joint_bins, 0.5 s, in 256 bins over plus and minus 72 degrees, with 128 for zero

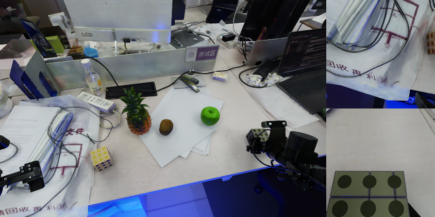R joints -25 82 20 27 -13 -8, 330 -407 32, 80 -13 -59, -16 -99 0, 57. L joints 11 64 66 -64 0 0, 256 345 185, 41 8 -91, 18 -98 0, 87. Camera 75 25 603, 64 -12 -76, -19 -98 0

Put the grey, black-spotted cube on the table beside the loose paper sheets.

128 128 128 128 128 128 220 128 128 128 128 128 128 255
